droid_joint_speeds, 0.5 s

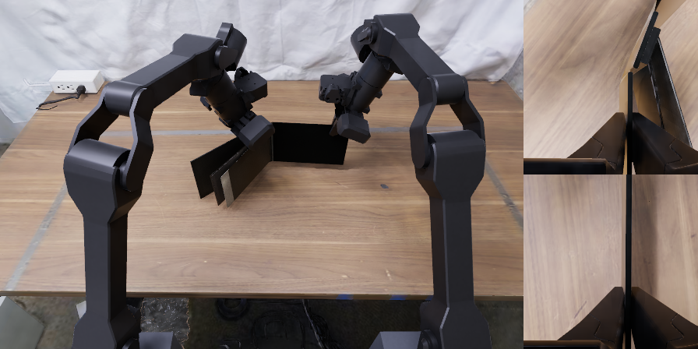R joints 6 132 131 -83 -21 -77, 454 -137 131, 5 37 -93, 99 -10 1, 2. L joints -20 118 108 -58 11 31, 443 55 136, 28 -31 -91, -79 -61 -4, 2. Camera -149 17 628, 69 1 -73, 0 -100 -1

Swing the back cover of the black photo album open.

[-0.02, 0.04, -0.02, 0.12, 0.01, 0.19, 1.00, 0.10, 0.47, 0.67, -0.27, 0.21, 0.50, 1.00]
